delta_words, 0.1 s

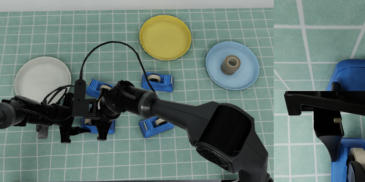R -107 794 210, -46 89 0, 0 0 100, 11. L -134 827 211, 62 79 1, 0 -1 100, 49. Camera 858, 3 93 36, 100 -3 0

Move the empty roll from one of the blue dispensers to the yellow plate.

R right 1 away 3 cw 1 close 8 L right 0 tipaway 0 close 6
